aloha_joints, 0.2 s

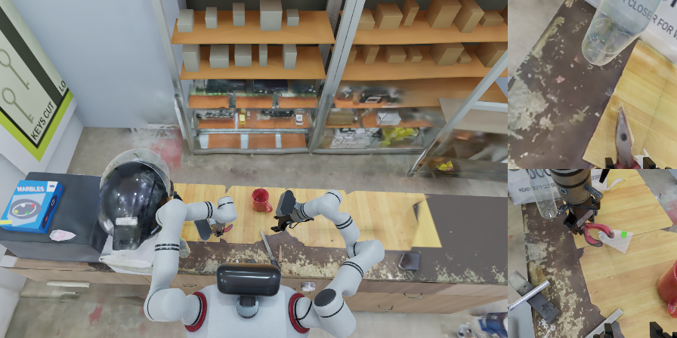R joints 50 80 -88 -94 -97 -99 156, 359 -102 199, 13 49 -86, 97 -26 0, 44. L joints 86 80 -11 77 84 70 -8, 374 162 73, 13 23 -96, 87 44 22, 35. Camera -138 -9 1342, 55 0 -83, 2 -100 1
[1.504, 1.388, -0.187, 1.341, 1.467, 1.230, -0.135, 0.56, 0.879, 1.404, -1.544, -1.646, -1.685, -1.736, 2.718, 0.70]

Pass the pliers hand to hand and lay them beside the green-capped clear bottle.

[1.484, 1.376, -0.119, 1.408, 1.520, 1.221, 0.060, 0.00, 0.879, 1.404, -1.544, -1.646, -1.685, -1.736, 2.718, 0.72]
